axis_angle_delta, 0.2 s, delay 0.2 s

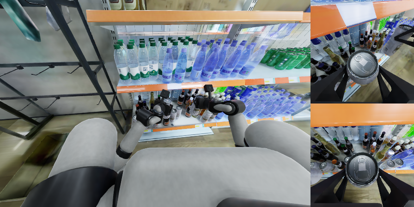R 492 -242 375, 79 7 -61, 7 -100 -2, 65. L 466 -17 377, 75 -50 -43, -55 -83 2, 65. Base. Camera 65 62 795, 70 0 -71, -1 -100 0

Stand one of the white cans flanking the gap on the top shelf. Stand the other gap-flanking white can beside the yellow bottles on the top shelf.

right position: 0.0 1.8 3.3; rotation: 0.17 -0.18 0.97 2.6; gripper: 2.4
left position: -0.4 1.2 3.1; rotation: 0.02 -0.01 1.00 1.0; gripper: 2.5
base: 0.0 0.0 0.0
